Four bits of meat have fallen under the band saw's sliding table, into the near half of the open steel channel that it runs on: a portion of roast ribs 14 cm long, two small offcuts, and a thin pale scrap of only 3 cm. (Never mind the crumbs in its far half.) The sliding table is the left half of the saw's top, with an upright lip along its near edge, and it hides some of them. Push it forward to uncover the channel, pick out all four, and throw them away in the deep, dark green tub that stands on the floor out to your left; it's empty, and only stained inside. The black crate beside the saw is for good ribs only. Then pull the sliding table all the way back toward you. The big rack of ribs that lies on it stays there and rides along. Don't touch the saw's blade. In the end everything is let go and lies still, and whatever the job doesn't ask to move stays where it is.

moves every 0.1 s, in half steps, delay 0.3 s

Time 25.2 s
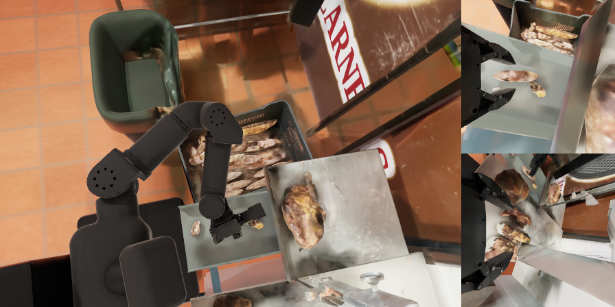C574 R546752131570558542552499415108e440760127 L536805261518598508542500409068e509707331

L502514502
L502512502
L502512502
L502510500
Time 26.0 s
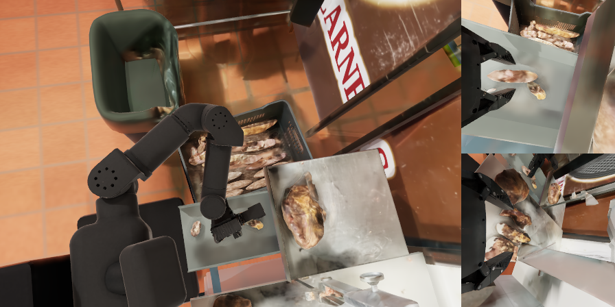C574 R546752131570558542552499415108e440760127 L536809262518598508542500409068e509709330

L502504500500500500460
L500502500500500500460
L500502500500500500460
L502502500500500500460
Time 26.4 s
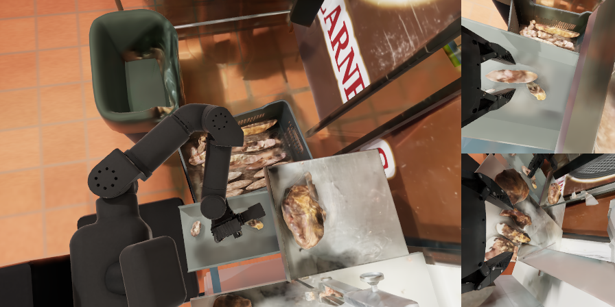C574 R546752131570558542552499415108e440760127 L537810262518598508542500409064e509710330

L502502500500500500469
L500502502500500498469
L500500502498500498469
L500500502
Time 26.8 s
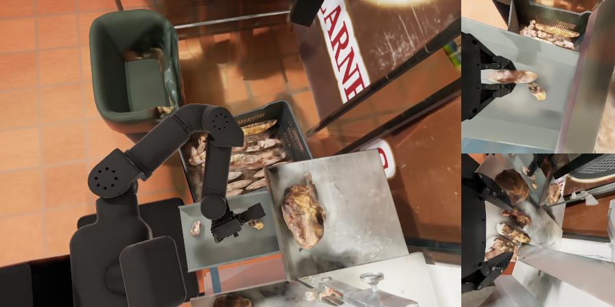C574 R546752131570558542552499415108e440760127 L537810262518598509542500409031e509710330

L500490502
L500480500
L502482498
L504490498
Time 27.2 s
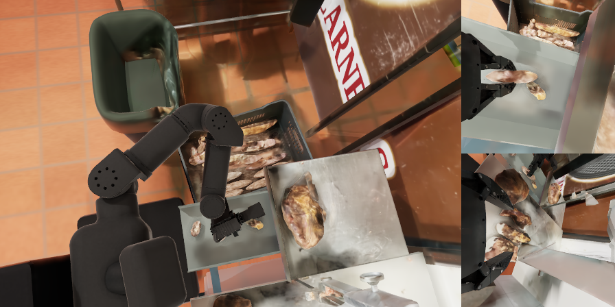C574 R546752131570558542552499415108e440760127 L537810262519598508542499409031e509710330

L502496500
L500496498
L500496498
L502496498
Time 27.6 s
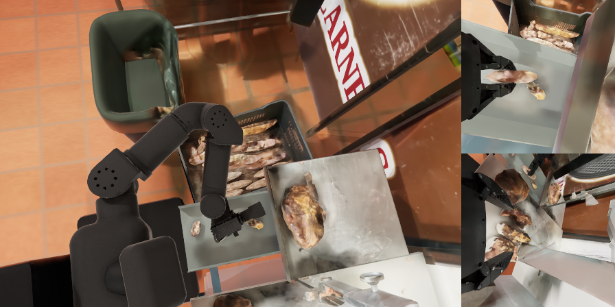C574 R546752131570558542552499415108e440760127 L536809262519598508542500409031e509709331

L504496500
hold
hold
hold
hold
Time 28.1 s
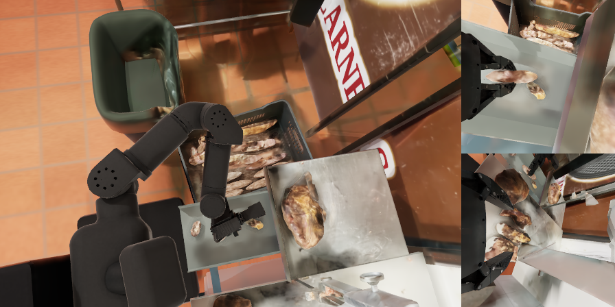C574 R546752131570558542552499415108e440760127 L537808262519598508542499409031e508708331

L504460508502500502490
L509422516
L529402537500502494490
L532404561500502492490
L537416581500500490490
L543428587500500490490
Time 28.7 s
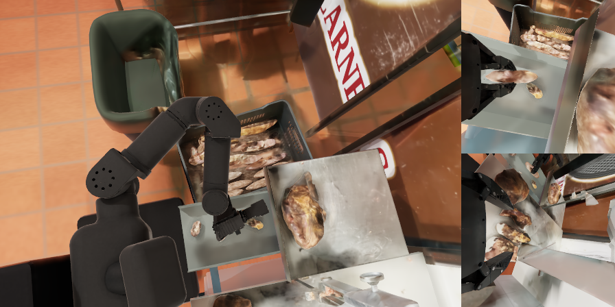C574 R546752131570558542552499415108e440760127 L537798265518598509541501409031e504703335

L543434595500498490490
L541434597500498490490
L541434597500498492490
L541434595500498492490
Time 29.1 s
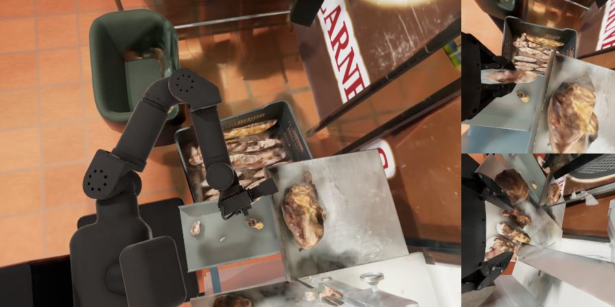C574 R546752131570558542552499415108e440760127 L545782281524597508539498408031e489695346

L543432595500498490490
L541432595500498490490
L541432595500498490490
L541432595500498490490
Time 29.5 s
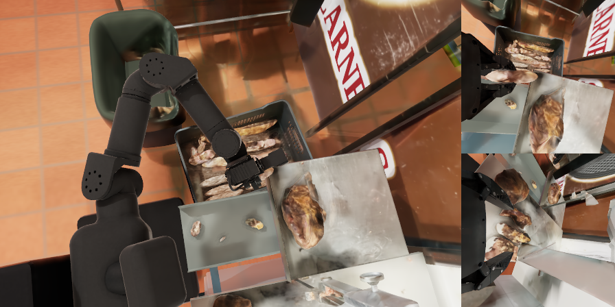C574 R546752131570558542552499415108e440760127 L552769300529595508539496408031e474694353

L539432595500498490490
L539432595500498490490
L524458557498498494490
L509484518
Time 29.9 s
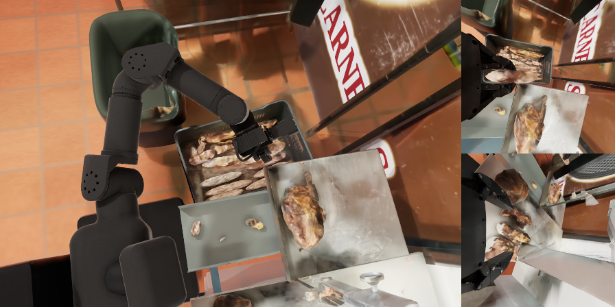C574 R546752131570558542552499415108e440760127 L560755320535593509538495408031e466693355

hold
hold
hold
L501508516500496500490e496504502
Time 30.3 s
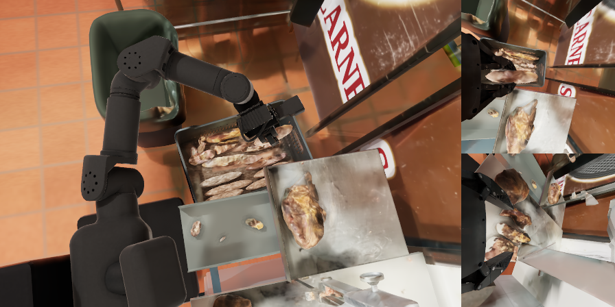C574 R546752131570558542552499415108e440760127 L564748329539592509539493408031e465693356

L502530562496482498490e484516505
L494568628492464500490e466534511
L471608693490446502490e449548514
L432648740492434502490e436560512
L369686770496428506490e422570507
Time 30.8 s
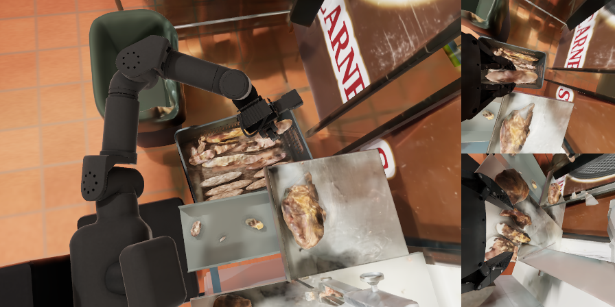C574 R546752131570558542552499415108e440760127 L565752338539591511546490412031e462695356

L399624661498458508490e452542502
L355638657500456512490e450542498
L275680701506444514490e428560490
L299646649505456518490e440548492
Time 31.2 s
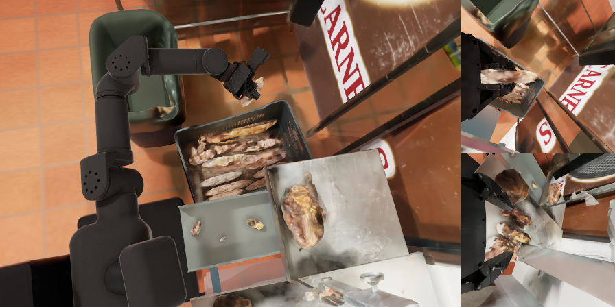C574 R546752131570558542552499415108e440760127 L549780385531592523579488440031e449707358

L278644607505462518490e443550484
L200664618511456522490e427560476
L249630572503466524490e445544480
L269602528501476524490e455536478
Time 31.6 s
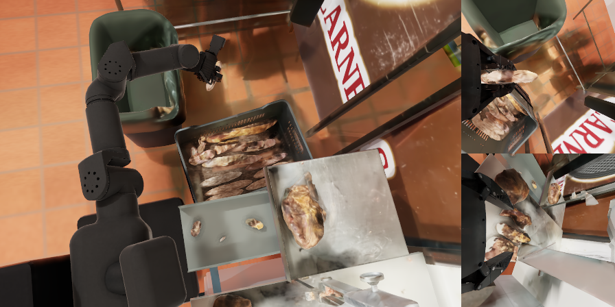C574 R546752131570558542552499415108e440760127 L514809416516593533594497465031e438716357

L229602527507478524490e445542470
L274582504503480524490e455532474
L322554486501488520490e467522479
L338544491503492518490e471522479
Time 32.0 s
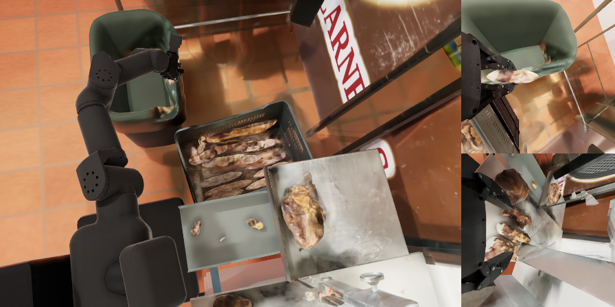C574 R546752131570558542552499415108e440760127 L461834432494592539598512487031e427725353

L339542477499490520490e473520479
L440514490500496506490e490508492
L490500502
L496500502
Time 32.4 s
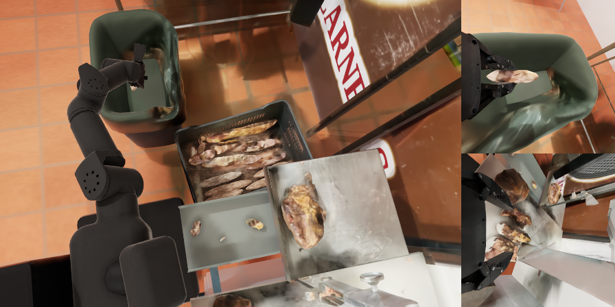C574 R546752131570558542552499415108e440760127 L422847430476589539596527497031e419731348

L494500500
L496500500
L496500500
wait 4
L498496500500500502530
L498494500500500502530
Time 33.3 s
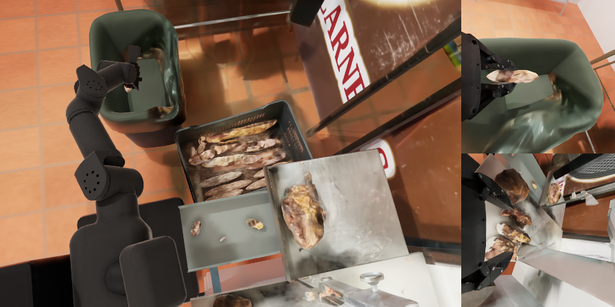C574 R546752131570558542552499415108e440760127 L418848429475589539596528498031e418731347

L504486500500500500525
L504480500500500498509
L502486500
L500496498
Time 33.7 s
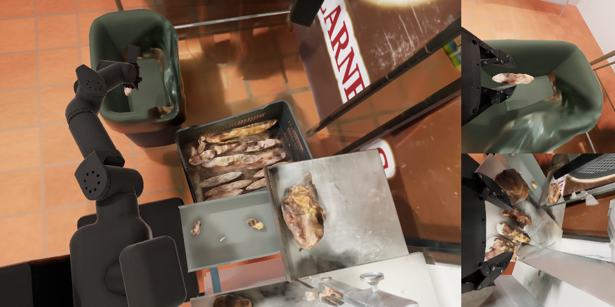C574 R546752131570558542552499415108e440760127 L417847429474588539596529498054e417731347

L502502496
L502502498
hold
hold
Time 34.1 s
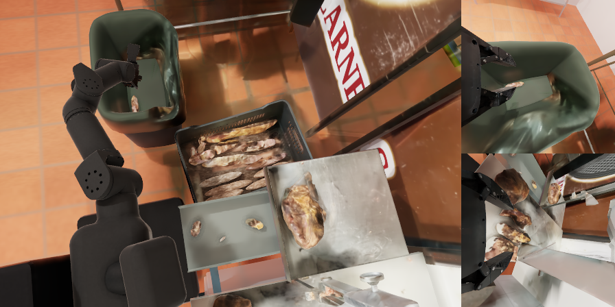C574 R546752131570558542552499415108e440760127 L417844429474588539596529498059e416729347

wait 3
L520496501498502498500e506496504
L572484502496508494500e514488510
L646464503494518490500e527478521
L718440491491528484500e541468527
L773416467489540482500e553458532
L807394430487552482500e565452534
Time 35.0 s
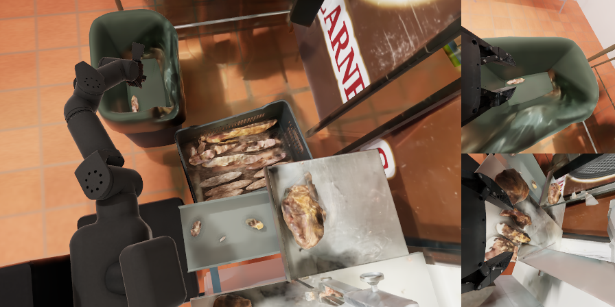C574 R546752131570558542552499415108e440760127 L427843429478590538596526493059e418727349

L690432448492534488500e541470519
L689420420494540490500e545470518
L739384348490562494500e567458520
L698404385494550490500e555468516
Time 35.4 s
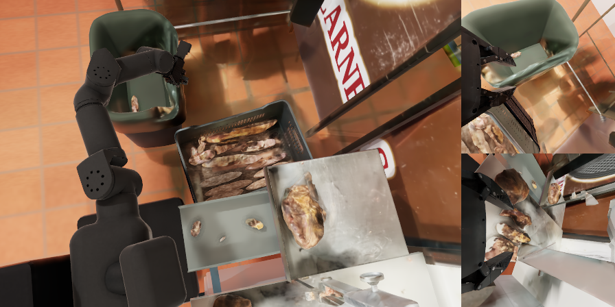C574 R546752131570558542552499415108e440760127 L480826420499595533593513465059e429719354

L659408361496554494500e556470510
L671380286498578500500e578462509
L640404337498558494500e562472506
L590414337502558496500e556476500
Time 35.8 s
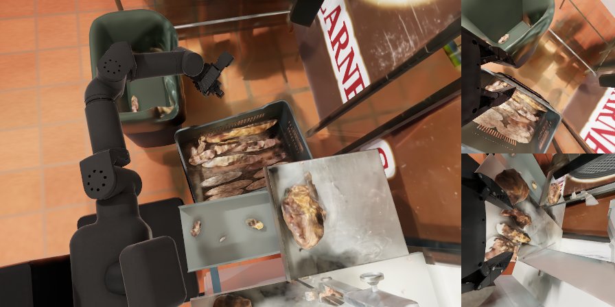C574 R546752131570558542552499415108e440760127 L518808396514596525576506435059e440713358

L579394279508580500500e574468496
L579372235510598494500e592464491
L530396275514588492500e578474487
L500420312516578493500e569480484
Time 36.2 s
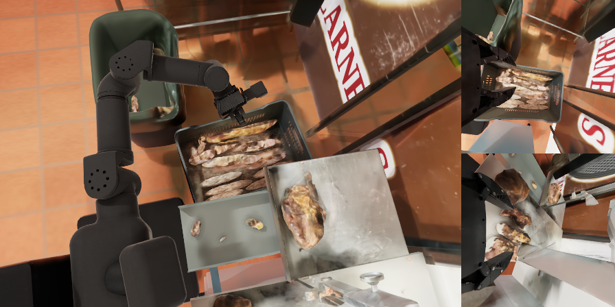C574 R546752131570558542552499415108e440760127 L543787357524596516537506407059e453707358

L487438353514564492500e559486484
L484456395510548494500e542490487
L488476442506528496500e524494493
L495492478504512498500e510498496
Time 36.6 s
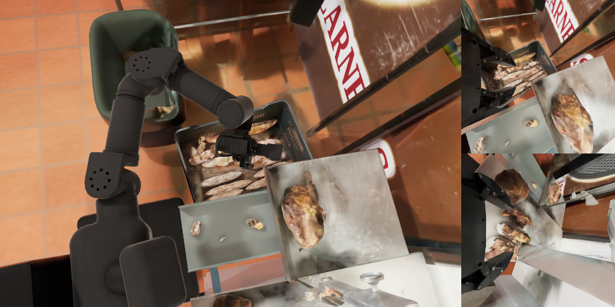C574 R546752131570558542552499415108e440760127 L548765309536593506473517405059e469701356

L498498496
hold
hold
hold
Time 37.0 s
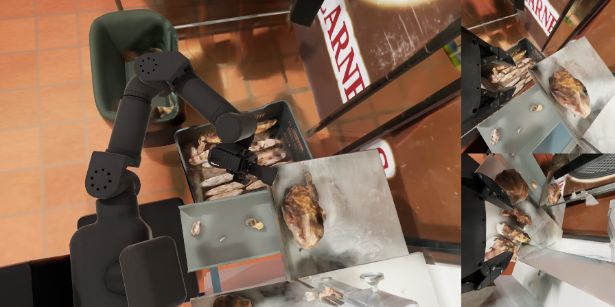C574 R546752131570558542552499415108e440760127 L547762302538593504462520410059e474700354

L504508488498500502500e510500496
L511530456494500510500e539498485
L521560423487500520500e575496469
L524586395487500528500e602498449
L524602387491496528500e614500430
L518612383493496528500e613502416
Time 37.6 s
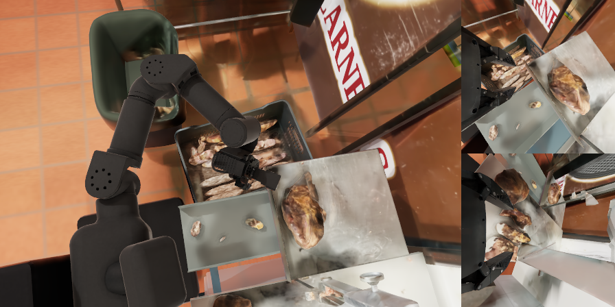C574 R546752131570558542552499415108e440760127 L548766295533594501460515409059e480699351

L515612396497496524500e603504407
L515602416501496516500e585508411
L512580440506496510500e561508426
L507550466504498504500e536506451
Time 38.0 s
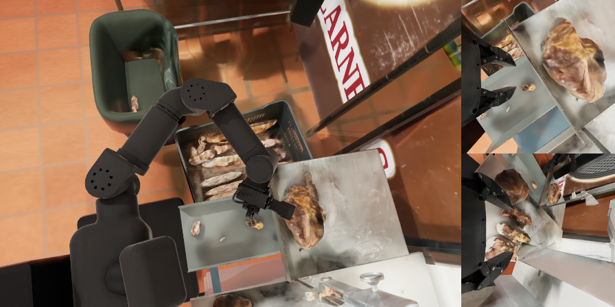C574 R546752131570558542552499415108e440760127 L554789268513599494461499408059e503699336

L504522488e513502482
L502508502
L502502502
hold
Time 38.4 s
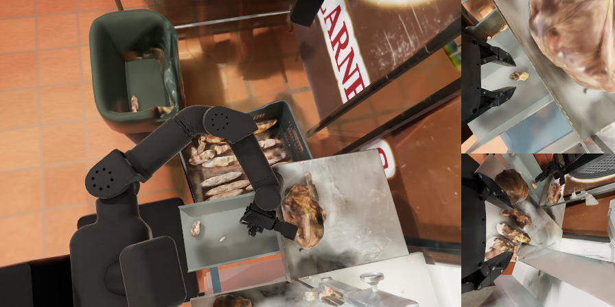C574 R546752131570558542552499415108e440760127 L555800260509599495462499408059e513700324

hold
L502504500500500500495
L502506500500500500495
L500508500500500500494
L500508500
L500508498
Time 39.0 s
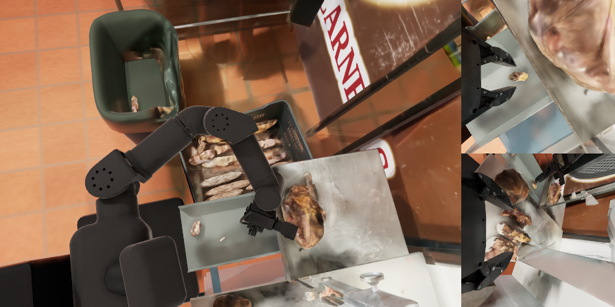C574 R546752131570558542552499415108e440760127 L556800260509599496462500408057e513700324

L502508498
L502508500
L502508500
L500508500
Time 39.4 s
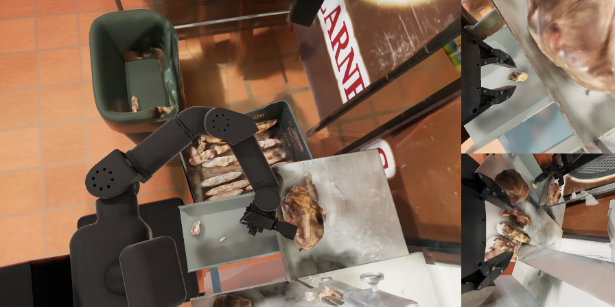C574 R546752131570558542552499415108e440760127 L556802260509599496462500408053e513701324

L500508500
L500508500
L502508498
L502508498
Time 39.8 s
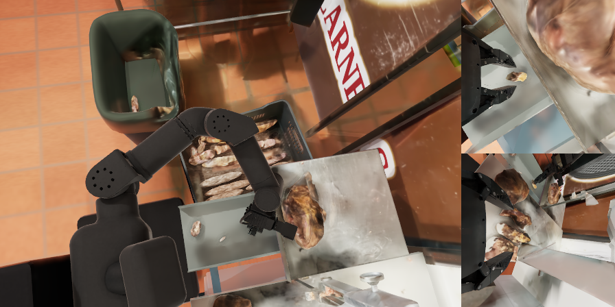C574 R546752131570558542552499415108e440760127 L556803260509599496462500408052e514702324

L502508500
L500510500
L500510500
L500508498
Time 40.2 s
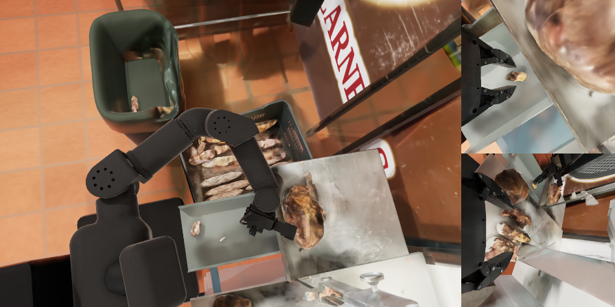C574 R546752131570558542552499415108e440760127 L556804260509599496462500408052e514703323

L502508498
L502508500
L502508500
L502508500
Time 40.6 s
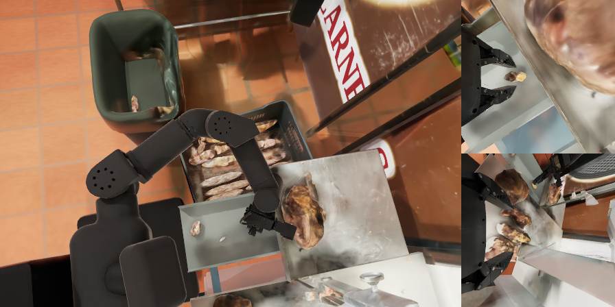C574 R546752131570558542552499415108e440760127 L556806260509599496462500408052e514703323

L500508500
L500508500
L500508498
L502508498
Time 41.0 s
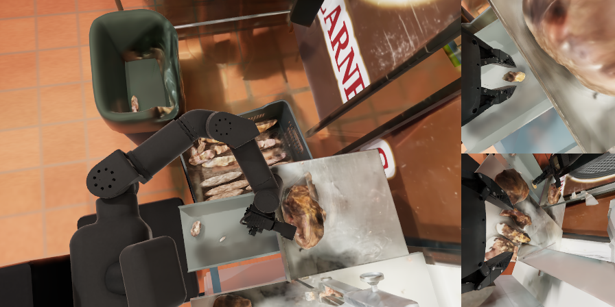C574 R546752131570558542552499415108e440760127 L557807260509599496462500408052e514704323

L502508500
L502508500
L500508500
L500508500
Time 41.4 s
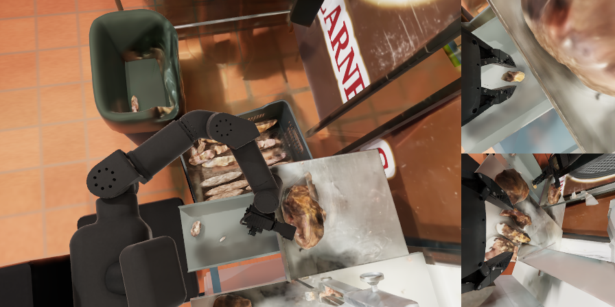C574 R546752131570558542552499415108e440760127 L557808259509599496462500408052e515705322

L500508500
L502508498
L502508498
L502508500
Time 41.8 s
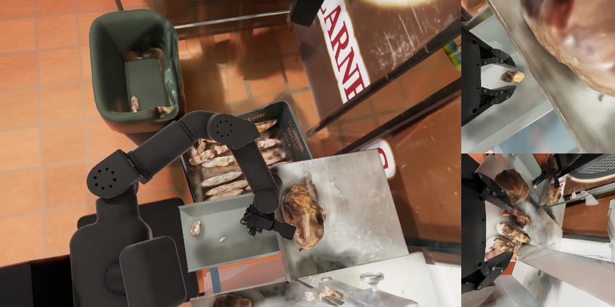C574 R546752131570558542552499415108e440760127 L557810259509599496462500408052e515706322

L500508500
L500508500
L500508500
L500506500
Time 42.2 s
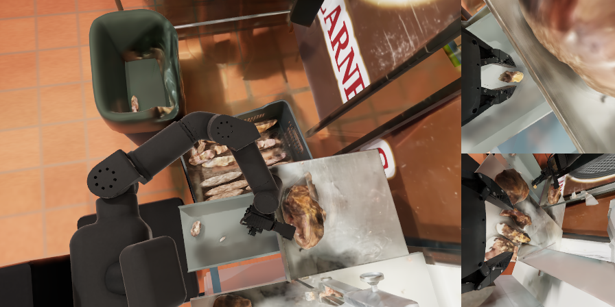C574 R546752131570558542552499415108e440760127 L557811259509599496462500408052e515706322

L500506498
L500508498
L500506500
L500500500
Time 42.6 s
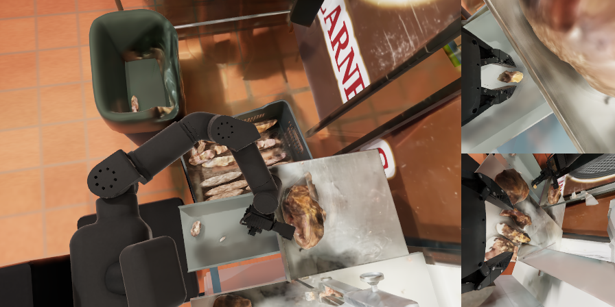C574 R546752131570558542552499415108e440760127 L557812259509599496462500408052e515707321

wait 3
L500496500
L500492500
L502494500500500500495
L500496500500500500495
L500498500500500500490
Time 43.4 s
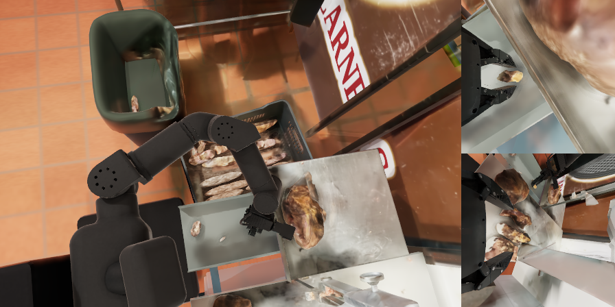C574 R546752131570558542552499415108e440760127 L557812259509599496462499407052e515707321

L502498500500500500490
L502498500500500498490
L502498500500502498490
L502498500500500500490
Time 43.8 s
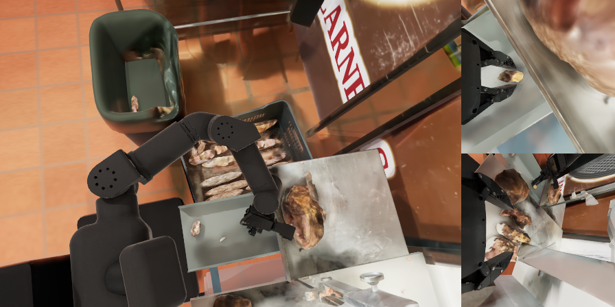C574 R546752131570558542552499415108e440760127 L557812259509599496462499407043e515707321

L500498500500500500490
L500500500500500500490
L500500500500500500490
L500500500500500500490
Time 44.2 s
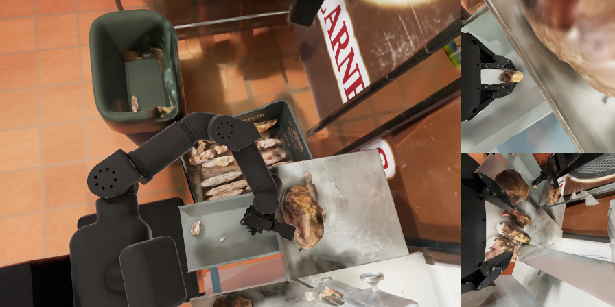C574 R546752131570558542552499415108e440760127 L557812259509599495462499407032e515707321

L500500502500500500490
L500500502500500500495
L500500500500500500495
L500500500500500500495
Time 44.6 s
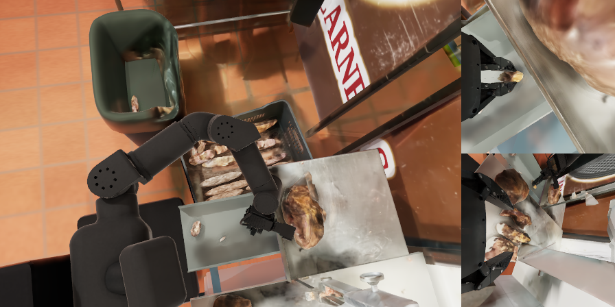C574 R546752131570558542552499415108e440760127 L557812259509599495462499408027e515707321

L500500500500500500505
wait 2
L500490500
L500480500
L500484500
L502492498
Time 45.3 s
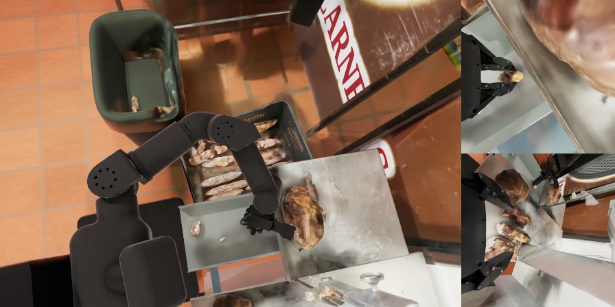C574 R546752131570558542552499415108e440760127 L557811259509599496462499407027e515707322

hold
hold
L496458504
L492416512
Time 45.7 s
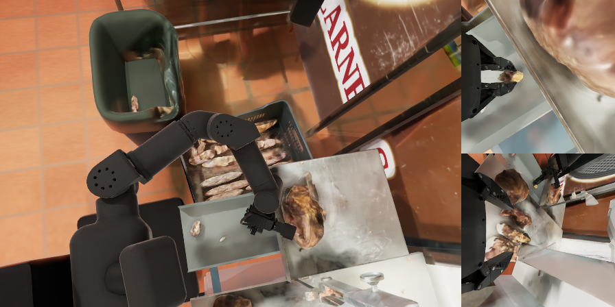C574 R546752131570558542552499415108e440760127 L557809259509599496462500407027e514705323

L491398536494494498500
L484402559490490496500
L479418581486486496500
L479428587482482495500
L483432593482480495500
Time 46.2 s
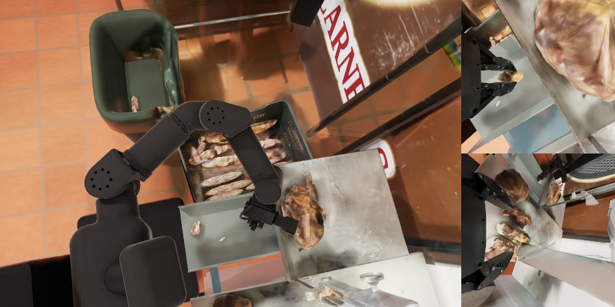C574 R546752131570558542552499415108e440760127 L554794265509599493465497406027e508698330

L487432596482482495500
L495432596482482495500
L503432598482480495500
L509430598482480495500
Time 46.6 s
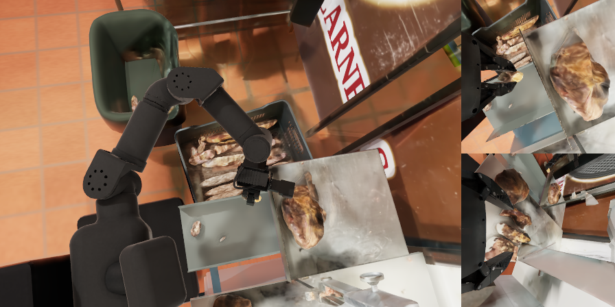C574 R546752131570558542552499415108e440760127 L550779284513598483476486404027e489694346

L513430598482480495500
L512458556490488496500
L509486516498496498500
hold
